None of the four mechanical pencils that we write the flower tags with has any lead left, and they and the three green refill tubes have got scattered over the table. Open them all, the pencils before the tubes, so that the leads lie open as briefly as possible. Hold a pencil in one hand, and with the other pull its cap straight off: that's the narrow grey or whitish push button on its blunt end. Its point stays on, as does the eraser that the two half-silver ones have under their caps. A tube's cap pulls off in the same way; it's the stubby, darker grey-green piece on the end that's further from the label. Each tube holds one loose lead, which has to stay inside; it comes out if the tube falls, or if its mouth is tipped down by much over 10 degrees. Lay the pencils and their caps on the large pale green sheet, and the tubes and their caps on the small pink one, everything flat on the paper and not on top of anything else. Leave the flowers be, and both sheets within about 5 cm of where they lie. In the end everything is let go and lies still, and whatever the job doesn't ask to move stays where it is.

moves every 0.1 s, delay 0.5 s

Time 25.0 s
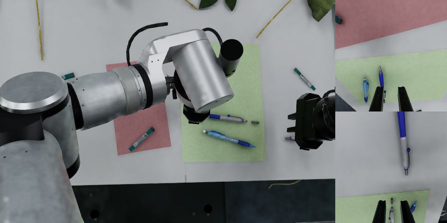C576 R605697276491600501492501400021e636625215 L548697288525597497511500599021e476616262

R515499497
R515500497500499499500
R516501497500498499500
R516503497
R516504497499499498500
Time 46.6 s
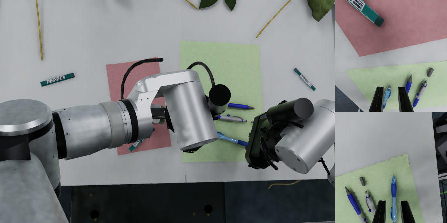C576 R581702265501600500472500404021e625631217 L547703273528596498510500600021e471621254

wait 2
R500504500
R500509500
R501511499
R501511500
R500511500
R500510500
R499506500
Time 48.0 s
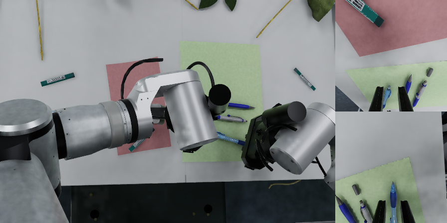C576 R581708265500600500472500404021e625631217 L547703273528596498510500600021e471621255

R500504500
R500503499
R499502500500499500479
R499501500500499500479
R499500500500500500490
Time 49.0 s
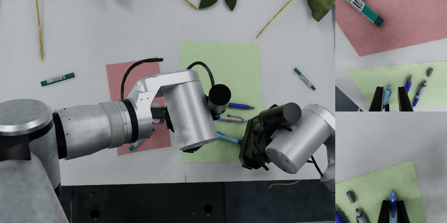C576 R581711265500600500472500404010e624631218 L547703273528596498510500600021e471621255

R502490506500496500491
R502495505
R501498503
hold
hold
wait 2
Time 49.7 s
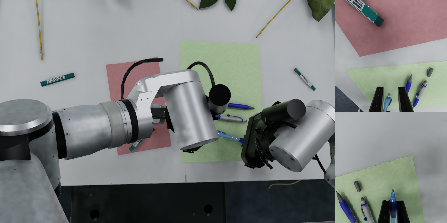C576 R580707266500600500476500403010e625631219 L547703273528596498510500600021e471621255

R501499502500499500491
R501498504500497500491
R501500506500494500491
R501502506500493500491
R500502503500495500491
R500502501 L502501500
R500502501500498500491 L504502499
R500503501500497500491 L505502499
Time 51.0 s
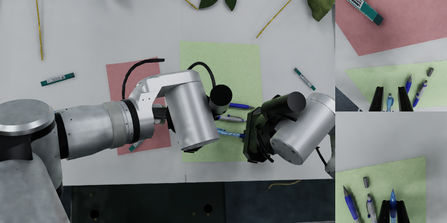C576 R580707269500600500486500401010e626631222 L548704273528596498510500600021e472622255

L503501500
R499502500500499500491 L503501500
L503502500
R499501500 L503502499
R499501500 L503501499
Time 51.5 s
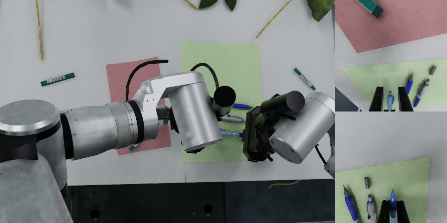C576 R581708270500600500488500401010e626630223 L549704273528596498510499600021e473622255

R499502500 L503501499
R499502501 L503501500
L504501500
R499501501 L504501499
L503501499
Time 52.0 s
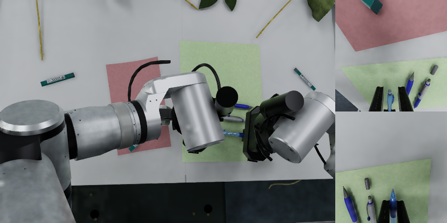C576 R581708270500600500489500401010e626630223 L551705273528596498510500600021e475622255

hold
hold
hold
hold
hold
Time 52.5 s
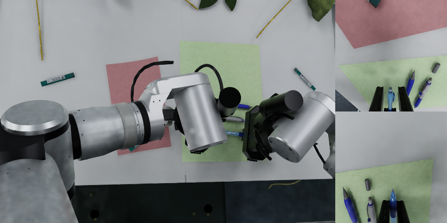C576 R581709270500600500489500401010e625631223 L552705273528596498510499600021e476623255

hold
L501503500500501500500
L502506500
L503508499
L504508499
L502505499
L501504499
L501505499
L501504499
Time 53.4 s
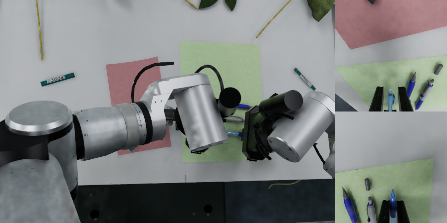C576 R580709270500600500489500401010e625631224 L553707273528596498511499599021e477623254

L501503498
L500502498499501500484
L500501498499501500484
L500500500500500500492
hold
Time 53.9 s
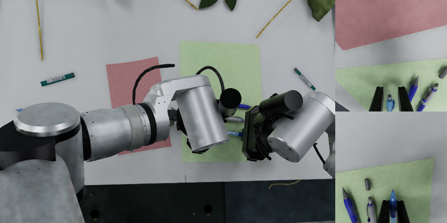C576 R580709270500600500489500401010e625631224 L554709273528596498511499599021e479624254

hold
hold
L498500500500500500507
L497500500
L495500501
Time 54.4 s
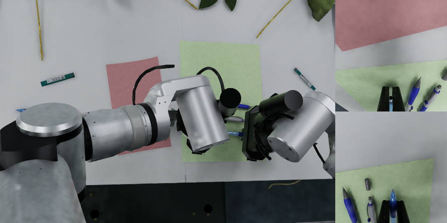C576 R580709270500600500489500401010e625631224 L554710273528596497511500599004e479624254

L493500501
L494501501
L495501500
L495500500
L494500500
L496500500
L496501500
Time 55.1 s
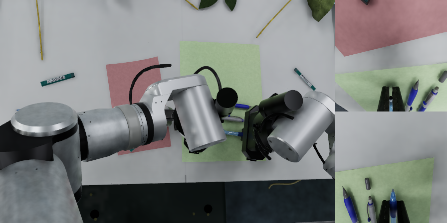C576 R580709270500600500489500401010e625631224 L552710273528596497512499599004e478623254

L496500500
L496500500
L497500500
L496501500
L497501500
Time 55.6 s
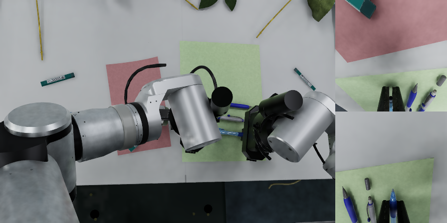C576 R580709270500600500489500401010e625631224 L550710273528596497512499599004e476623254

R500501500
R500502500
R500503500
R499503500
R498503500 L500501500
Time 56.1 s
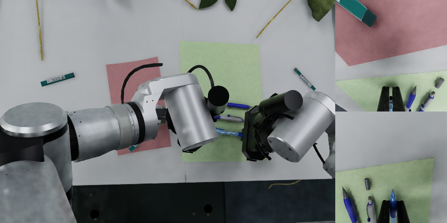C576 R580709270500600500489500401010e625631224 L549710274528596497512499599004e475623254

R498503500
R498503501
R498503501 L500501499
R497501501
R497500501
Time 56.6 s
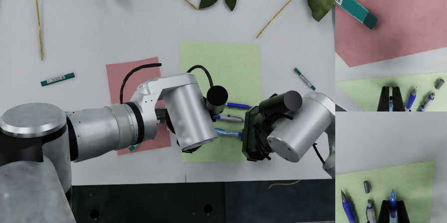C576 R581710270500600500489500401010e625631224 L549710274528596497511500599004e475623254

R498499501
R498499501
R498499501
R498500501
hold
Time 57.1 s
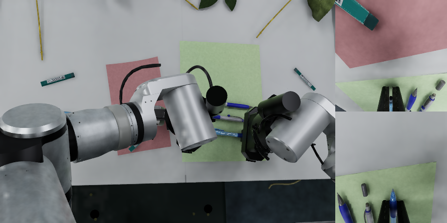C576 R581711270500600500489500401010e625631223 L548710273528596497511500599004e475623254

hold
hold
hold
R500500500500499500514 L500500500500500500518
R500500500500499500513 L500500500500500500518
R500500500500500500510 L500500500500500500511
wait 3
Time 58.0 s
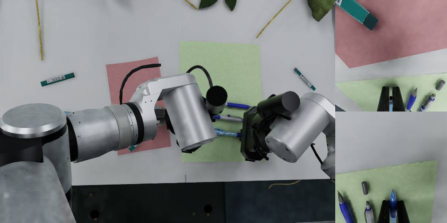C576 R580711270500600500489500401011e625631224 L548710273528596497511500599007e475623254

hold
R501491500500500501500 L498491500
R501483499500500503500 L496483501
R505476496501500503500 L481475504
R509473492501500503500 L467471507
R511471490500500503500 L456470508
R512470490500501503500 L454469506500499501500e457483491
R511472492501501503500 L458472506e463484489
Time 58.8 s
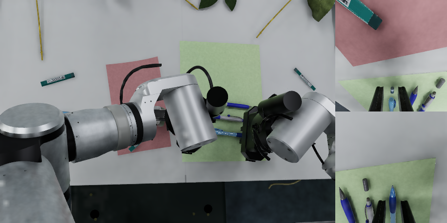C576 R580709270498600500490500400022e626630223 L548708273527596497511500599021e473622254

R510476492501500503500 L464475505501498501500
R507483494500500503500 L473482504
R505488496500500503500 L481488503500499501500
R505494496500500503500 L486491502
R506498495501500503500 L487492503500500502500
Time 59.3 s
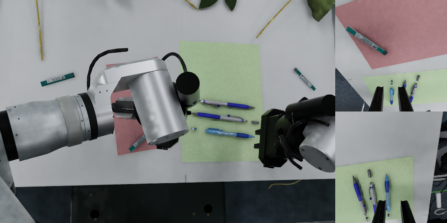C576 R583695266492600501490500401022e634627218 L530694275527596497512500599021e456615253

R506500495501500503500 L486494503
R506500494500500503500 L487494503
R506500495500500503500 L486495504501499501500
R506499495500500503500 L485497502
R507499494501500503500 L485498502e492497492
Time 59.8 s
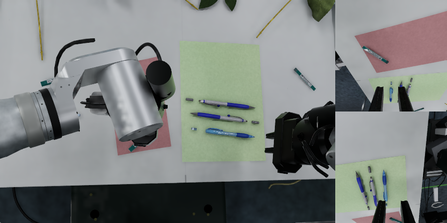C576 R586688264486599502490500401022e640623214 L519687275525597497510500599021e446608250

R507500494501500503500 L485499502500499501500e493498492
R505500496 L486500502
R502500499 L486501502501499502500
L485503503
L486504502
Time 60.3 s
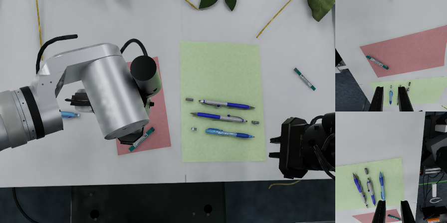C576 R588688261480598502490500401022e643620210 L512685276523597498510500600021e442605249

L485504502
L485504503500499502500
L485505503
L486505502
L485505502500499501500
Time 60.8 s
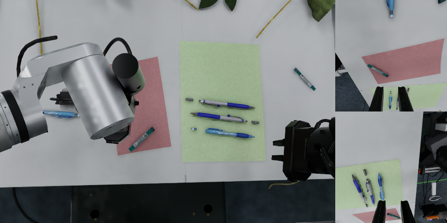C576 R589688260478598503489500401022e645618207 L505686277521598499509499600021e438603246

L485504502
L485504502500499502500
L485505503
L486505503
L485505502500499501500e497501493
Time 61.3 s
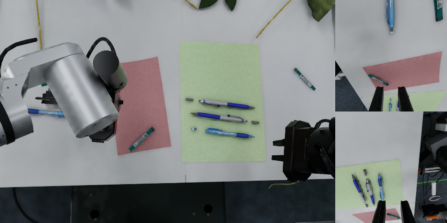C576 R589688260478598502490500401022e645618207 L498689277520598499509499600021e436601244

L485504502e497501493
L486505502500499502500
L486504502
L486504502
L485505502500499501500
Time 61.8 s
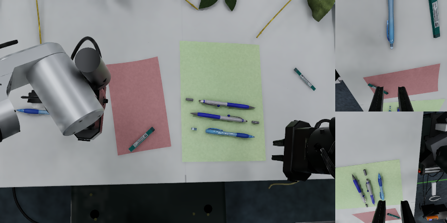C576 R589688260478598503490500401022e645618207 L491692278518598499508500600021e434600243

L485505502
L485504502500499502500
L485504503
L486505503
L486505502500499501500
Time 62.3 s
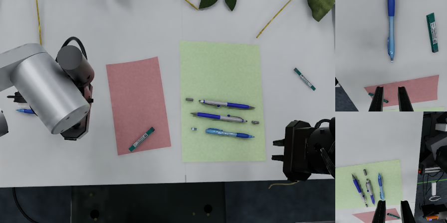C576 R589688260478598503490500401022e645618207 L485694279516599499508500600021e433600240

L491502501
L492502501501499501500
L491503502
L489503501
L491502501500499501500
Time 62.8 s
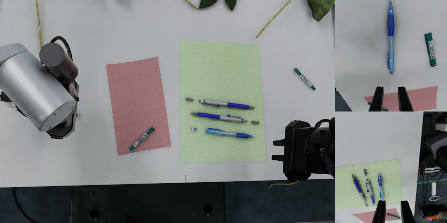C576 R590688260478598503490500401022e645618207 L478697279514599499507500600021e432599239

L491502502
L492502502
L493502501
L494501501500499501500
L494501502
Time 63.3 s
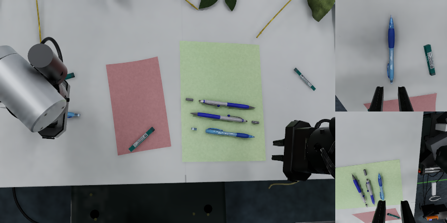C576 R590688260478598503490500401022e645618207 L474699280513599500506499600021e431598238

L494501502
L495501502e500503496
L495501501e500503496
L496501501
L497500501
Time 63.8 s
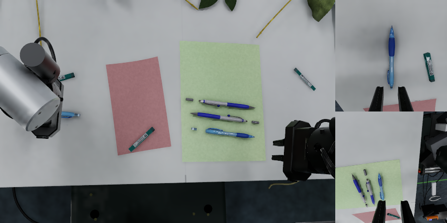C576 R590688260478598503490500401022e645618207 L471700280512599500505500600021e431598238

L498500502
L497500501
L497500501
L497500502
L497500502
